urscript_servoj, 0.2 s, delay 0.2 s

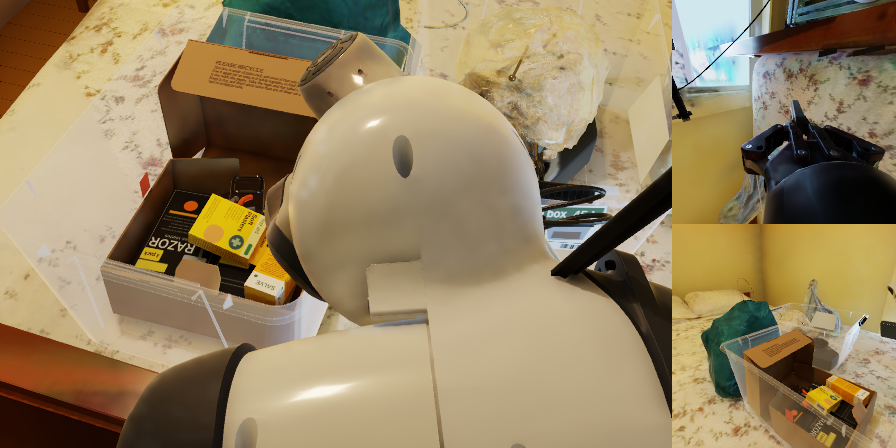R joints 8 -31 17 -160 -33 115 33, 325 -8 275, 9 -64 -76, -10 76 -65, 15. Camera -208 9 936, 62 23 -75, 36 -93 0
servoj([0.1372, -0.5488, 0.2940, -2.7881, -0.5806, 1.9990, 0.5794])
rq_move(210)

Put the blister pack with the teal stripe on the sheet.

servoj([0.0526, -0.4064, 0.3107, -2.8568, -0.7432, 2.1700, 0.7660])
rq_move(255)
